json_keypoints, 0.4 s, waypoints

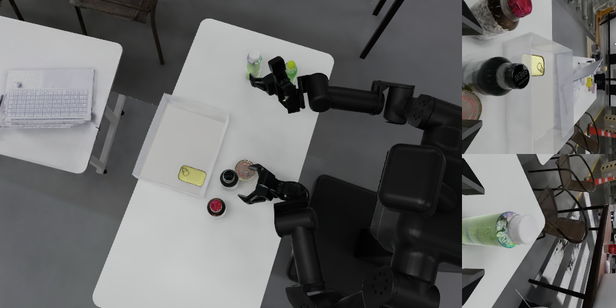R 529 -390 136, 66 -56 -50, -65 -76 0, 89. L 461 23 106, 86 -1 -51, -1 -100 -1, 98. Camera 410 282 1540, 8 -23 -97, -94 -33 0
{"right": {"points": [449.9, -322.5, 196.0, 564.3, -348.3, 136.0, 493.8, -431.0, 135.6]}, "left": {"points": [357.5, 23.5, 166.9, 460.3, -36.2, 105.8, 461.7, 81.6, 106.6]}}

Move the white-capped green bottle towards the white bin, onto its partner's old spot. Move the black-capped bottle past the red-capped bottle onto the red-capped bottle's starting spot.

{"right": {"points": [495.0, -352.6, 165.7, 608.0, -383.8, 106.1, 534.5, -462.6, 105.2]}, "left": {"points": [412.4, 20.2, 138.8, 518.3, -34.6, 78.3, 513.6, 83.6, 78.5]}}
